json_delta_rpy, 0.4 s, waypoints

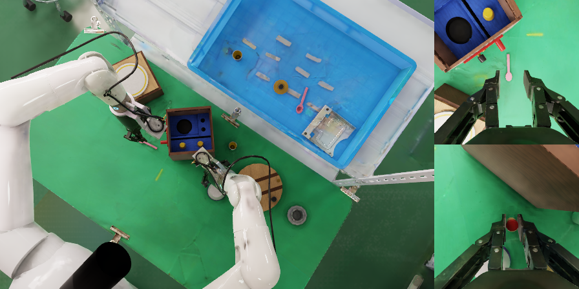R 439 -24 40, 6 35 -94, 98 -18 0, 17. L 396 194 188, -6 -20 -98, -99 -13 9, 34. Camera 329 -141 1539, 13 10 -99, 60 -80 0

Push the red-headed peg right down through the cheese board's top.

{"right": {"position": {"x": 1.1, "y": -4.6, "z": 12.3}, "rotation": {"roll": -0.2, "pitch": 0.0, "yaw": 0.3}, "grip": 0.05}, "left": {"grip": 0.37}}
